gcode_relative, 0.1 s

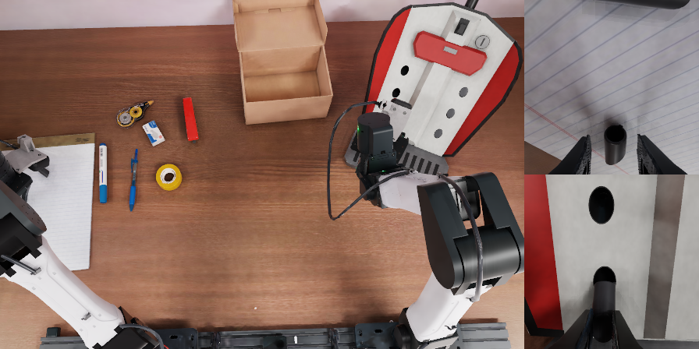R 442 -252 55, 76 -36 -54, -42 -91 0, 13. L 304 542 27, -23 12 -97, -49 -87 1, 29. Camera 18 25 913, 35 -1 -94, -3 -100 0

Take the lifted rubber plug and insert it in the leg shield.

T1 G91 G1 X0.4 Y-0.1 Z-0.7 A0.0 B0.0 C0.0 S0.0
T2 G91 G1 X0.0 Y0.0 Z0.0 A0.0 B0.0 C0.0 S27.7
